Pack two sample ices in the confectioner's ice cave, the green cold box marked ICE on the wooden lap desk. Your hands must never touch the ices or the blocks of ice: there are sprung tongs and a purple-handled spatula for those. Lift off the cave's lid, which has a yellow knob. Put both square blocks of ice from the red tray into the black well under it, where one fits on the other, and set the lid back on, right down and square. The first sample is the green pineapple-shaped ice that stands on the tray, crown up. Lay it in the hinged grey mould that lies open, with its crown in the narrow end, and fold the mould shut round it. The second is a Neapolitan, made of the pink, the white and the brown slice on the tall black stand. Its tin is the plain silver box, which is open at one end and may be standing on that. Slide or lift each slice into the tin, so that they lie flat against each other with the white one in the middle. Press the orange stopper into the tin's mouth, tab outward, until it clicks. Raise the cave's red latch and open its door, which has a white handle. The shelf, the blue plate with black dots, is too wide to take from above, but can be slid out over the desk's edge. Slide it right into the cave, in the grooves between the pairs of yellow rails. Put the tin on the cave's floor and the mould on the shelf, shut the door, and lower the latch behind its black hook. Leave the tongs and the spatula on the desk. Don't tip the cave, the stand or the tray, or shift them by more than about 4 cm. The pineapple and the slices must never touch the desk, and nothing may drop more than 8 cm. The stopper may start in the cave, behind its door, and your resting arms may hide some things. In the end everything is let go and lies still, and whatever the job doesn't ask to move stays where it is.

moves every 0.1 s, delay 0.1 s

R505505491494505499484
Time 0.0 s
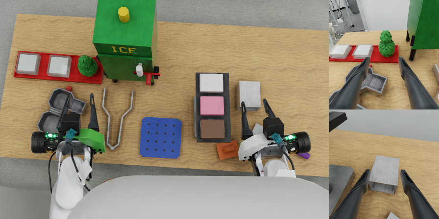C576 R544678301487523596599497514042e548656219 L457673304498518598600510500041e458655221

R510511483488510499484
R510519484483510500482
R509523489480509501489e507500498
R505517494485506502494e512500503
R503511498490501501500
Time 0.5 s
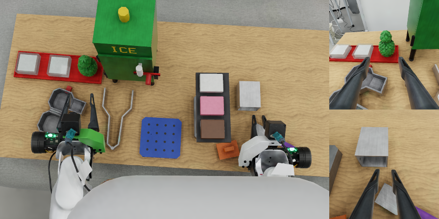C576 R548686295501548588600500499017e547655216 L457673304498518598600510500041e458655221

R501506500495500500500
hold
hold
hold
R500501506
R500502512
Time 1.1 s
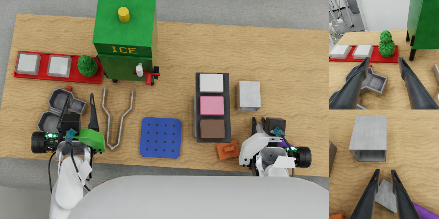C576 R548688295501554584600500498016e549655217 L457673304498518598600510500041e458655221

R500502516
R500502517
R500501514e507499515
R500500511e508498512
R501500506500500500484
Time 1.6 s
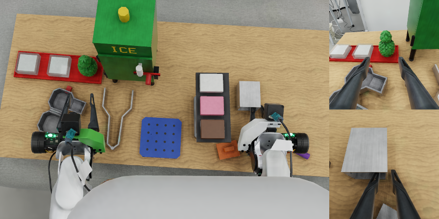C576 R548690302501554584600501498016e550655224 L457673304498518598600510500041e458655221

R500500502500500500484
hold
hold
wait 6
R502489499501500497499
R504478499502499495499
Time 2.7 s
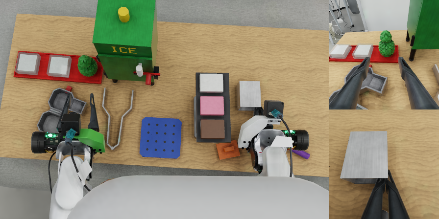C576 R549689303502553585600499498002e551655225 L457673304498518598600510500041e458655221

R512481497506495484499
R519489495509491473499
R526492492509489466499
R531491491510489463499
R532491491509487463499
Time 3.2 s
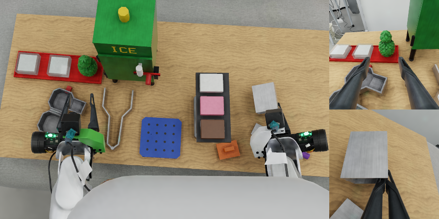C576 R558681300511540591589456508002e560654221 L457673304498518598600510500041e458655221

R531492490507486463499
R526493492506487468499
R520494493505488473499
R513499495503491481499
R509504497501494487499
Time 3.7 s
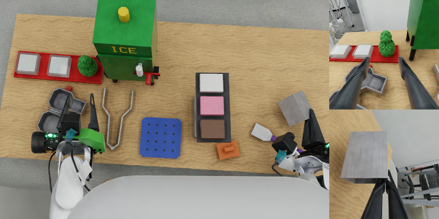C576 R571678296508523597546413517002e572648217 L457673304498518598600510500041e458655221

R504508499501496493499
R501510500
R498507500500500500514
R496502499500500501507
R495501499501500501506
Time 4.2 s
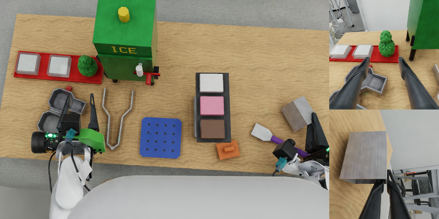C576 R573681295505522597536409519007e573648218 L457673304498518598600510500041e458655221

R495502498
R496502498500500500506
R496501499500500500505
R497500499
hold
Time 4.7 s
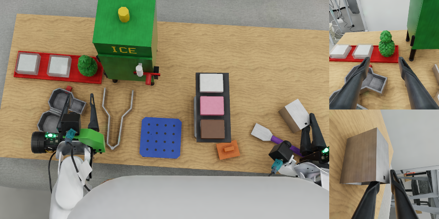C576 R572682294505522597536408518014e572648217 L457673304498518598600510500041e458655221

hold
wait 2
R506500491499501501500
R512499482
R512499484494509508505
R508498490488517515505
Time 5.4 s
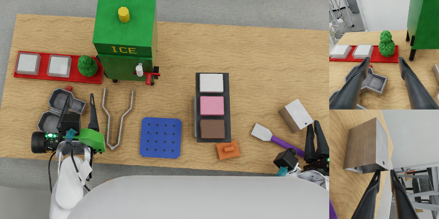C576 R574682290508524597540410519016e573647214 L457673304498518598600510500041e458655221

R505495494482520519508
R504494495477521520506
R501489498472517517510
R499485500469513516508
R493484510468508515512
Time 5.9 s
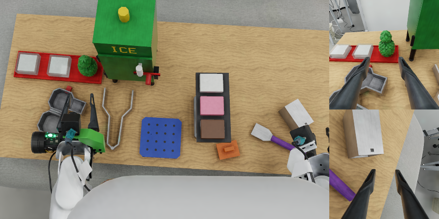C576 R576679286524568569575442531029e573647214 L457673304498518598600510500041e458655221

R487486518468504515509
R483492524470501514507
R480499526470499512500
R481501522475499508500
R488499518480499502500
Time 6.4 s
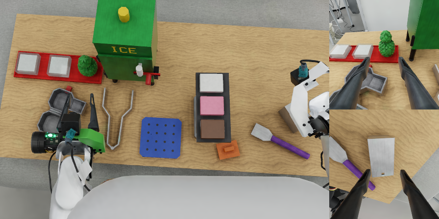C576 R568677295503599516587489548041e572643240 L457673304498518598600510500041e458655221

R491500512485499500500
R494500509491499499500
R496501505496499500500
R498499502
hold
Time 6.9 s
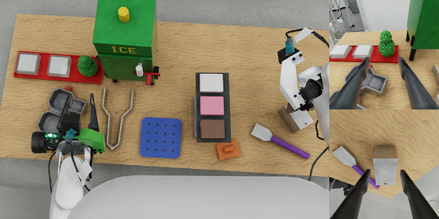C576 R565678300502600497586500550041e570634254 L457673304498518598600510500041e458655221

hold
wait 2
Re508488504
Re514476508
R504499501e512473509
R503499501
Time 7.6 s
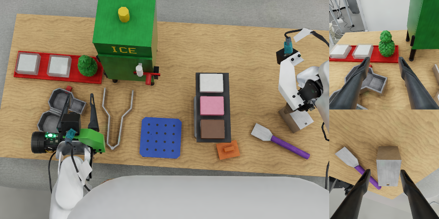C576 R564678299500600496586502550041e573629255 L457673304498518598600510500041e458655221

R502498502
hold
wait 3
R500503500
R500506500
R500507499
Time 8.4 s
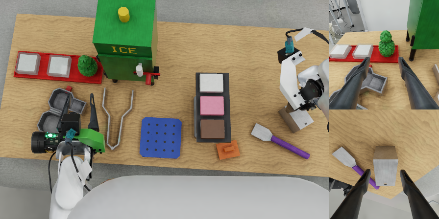C576 R565678300502600497586500550041e574626256 L457673304498518598600510500041e458655221

R500507500
R500507500
R499507499
R500510499
R500512500
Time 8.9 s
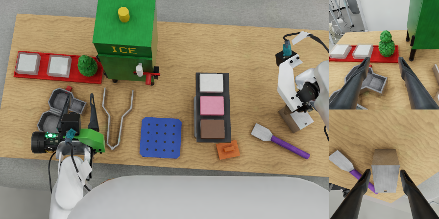C576 R565682300502600497586500550041e572627257 L457673304498518598600510500041e458655221

R500513499
R500514499
R500509499499499500460
R499503499499499500460
R499500500500500500467
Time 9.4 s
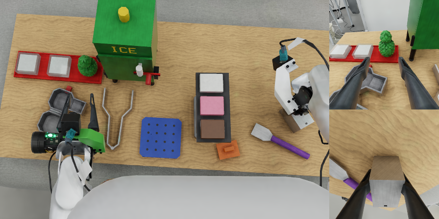C576 R565687300502600496586501551034e569629258 L457673304498518598600510500041e458655221

R499500500500500500467
R500501499500500500467
hold
hold
hold
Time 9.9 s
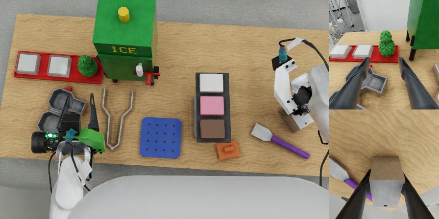C576 R565687300502600497586500551034e570629257 L457673304498518598600510500041e458655220

hold
R499487500501501504490 L508504495497501499500
R498475500501502508490 L515509490494502498500
R495478501505505522490 L524514484490503496500
R490487501509508535490 L528517481488503495500
R490490498510511538490 L526515483490503495500e497499489
R488490498512513539490 L522512485491503496500e492499492
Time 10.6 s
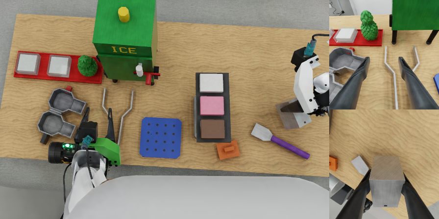C576 R561679300463592509584530545034e578628251 L467679297503532595600504496041e461655216

R488489498512516538490 L515508489493503498500
R488489498511518536490 L510505493496501498500
R487488497510522534490 L505503497
R487488496508525533490 L502501499e492500501
R488489496506528531490 Le489500502
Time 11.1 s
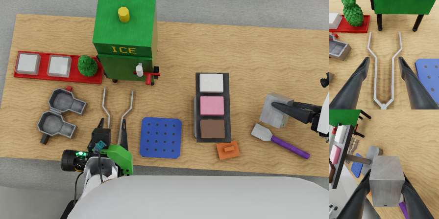C576 R554672300424544548562572532034e582634239 L472682293507540591600500493041e460655214

R488489496504530530490
R488490495502531529490
R488491494501532528490
R489491494499532526490
R491492493497532524490
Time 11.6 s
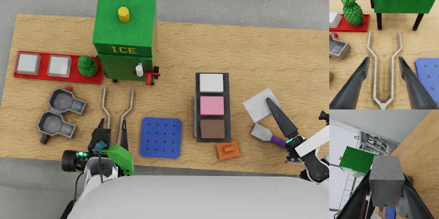C576 R548666298454503589528595511034e579643225 L472682293507541591600500493041e457655214

R493494494497527520490 Le492499502
R493495495497522516490 Le492499502
R496496497498515511490
R497497498498509507490
R499498500499505503490
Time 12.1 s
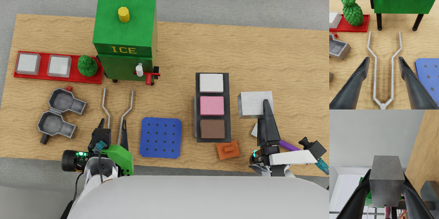C576 R545663296494499600502600501034e569650218 L472682293507540591600500493041e456655215

hold
hold
hold
L500506501
L500512503
L501514504
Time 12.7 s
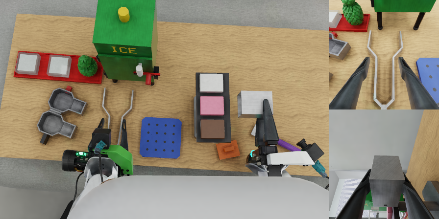C576 R545663296497500600500600500034e568651218 L472684293507540591600500493041e456655216

L500513504
L500512504
L500511503
L500506502500501500486
L500501501500501500486e496500502
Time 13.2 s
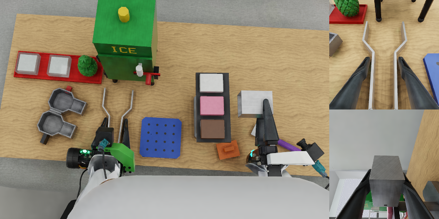C576 R545663296497500600500600500034e568651218 L472690295507540591600500492038e457655219

L500500500500500500492
hold
hold
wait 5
L498489500499500500500
L497478500498500501500
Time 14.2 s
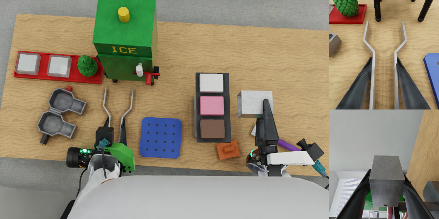C576 R545663296497500600500600500034e568651218 L472689295508541591600500492029e456655220

L485481501495500506500
L475487503492500509500
L466489506489499504500
L463489508488498499500
L471489508493497496500
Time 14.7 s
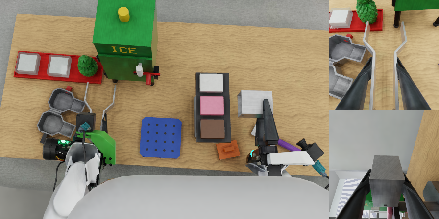C576 R545663296497500600500600500034e568651218 L462682297504555584600505492029e449653220

L482490507497498495500
L492495503499499497500
L497497501
hold
hold
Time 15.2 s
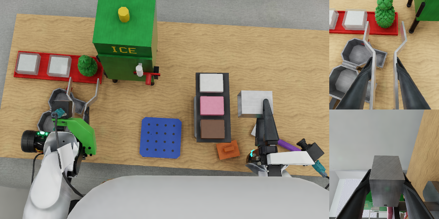C576 R545663296497500600500600500034e568651218 L455679299505558581600500494029e445652222

hold
L499503508
L499506515
L501506518
L502506517
L501505515
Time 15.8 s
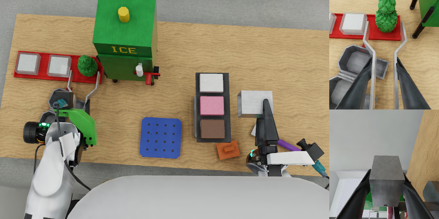C576 R545663296497500600500600500034e568651218 L455682304504559581600500495029e446652227

L501504513
L501502507501501500471
L501500502501501500471
L500500500500500500479
L500500500500500500479
